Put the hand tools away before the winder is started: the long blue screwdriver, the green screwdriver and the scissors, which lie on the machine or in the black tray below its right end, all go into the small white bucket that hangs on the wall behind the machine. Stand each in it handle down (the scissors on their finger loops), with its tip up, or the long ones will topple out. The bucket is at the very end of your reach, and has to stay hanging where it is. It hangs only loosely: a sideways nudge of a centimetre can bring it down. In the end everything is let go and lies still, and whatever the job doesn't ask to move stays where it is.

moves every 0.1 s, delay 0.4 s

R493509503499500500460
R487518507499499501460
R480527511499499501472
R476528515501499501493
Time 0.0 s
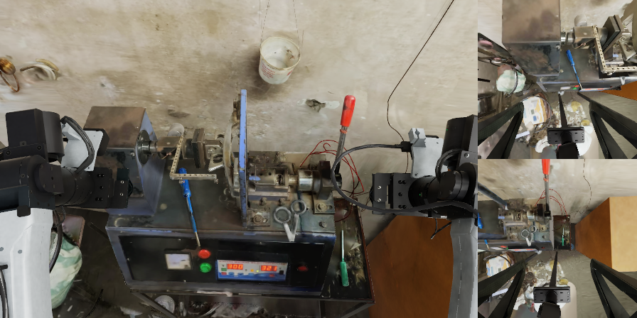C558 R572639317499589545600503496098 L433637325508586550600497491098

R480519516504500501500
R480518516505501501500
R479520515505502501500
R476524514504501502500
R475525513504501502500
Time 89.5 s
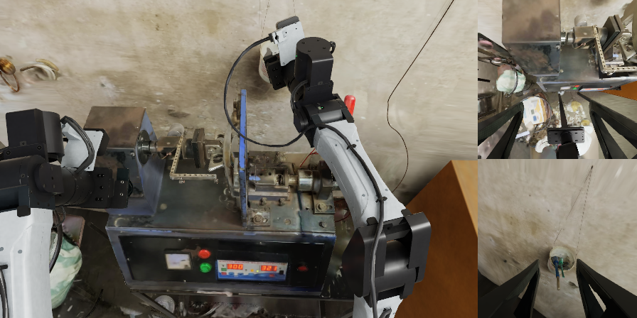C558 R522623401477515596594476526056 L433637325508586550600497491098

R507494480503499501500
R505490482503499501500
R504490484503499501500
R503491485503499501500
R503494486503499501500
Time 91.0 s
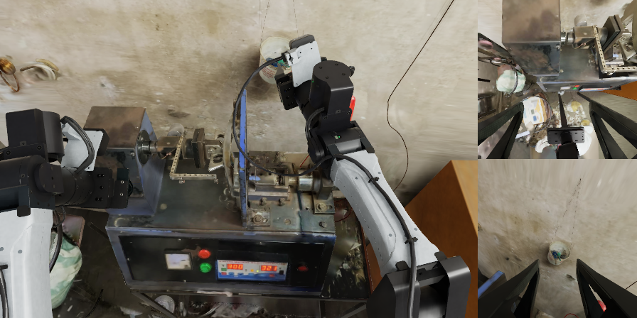C558 R527620387478513597594476525056 L433637325508586550600497491098

R499498499
hold
R499503500
R499503500
R499502500
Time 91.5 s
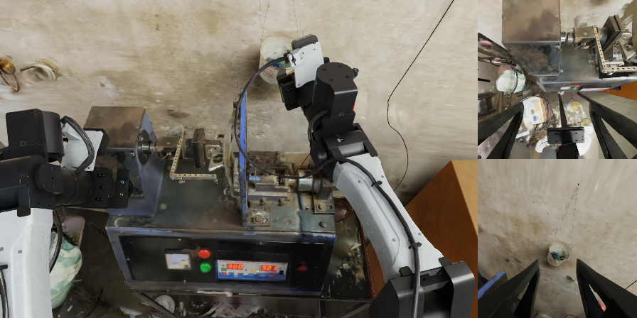C558 R527618385477510597594476525056 L433637325508586550600497491098

hold
hold
hold
hold
hold
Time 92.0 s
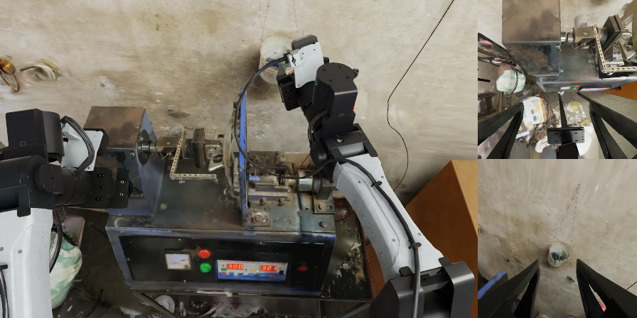C558 R527618385477510597594476525056 L433637325508586550600497491098

hold
hold
hold
hold
hold
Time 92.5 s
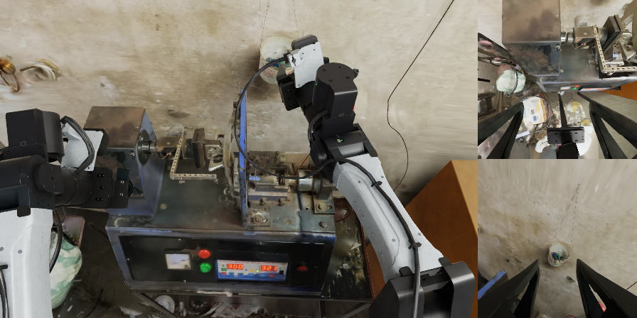C558 R527618385477510597594476525056 L433637325508586550600497491098

hold
hold
hold
hold
hold
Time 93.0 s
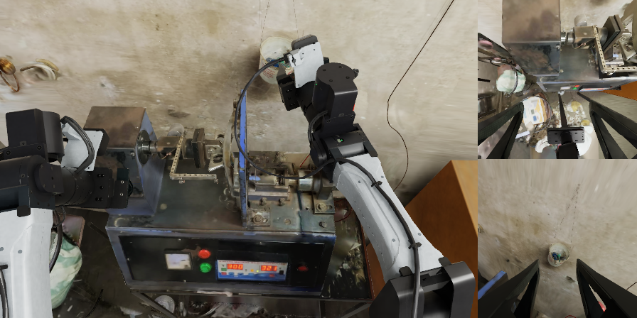C558 R527618385477510597594476525056 L433637325508586550600497491098

done
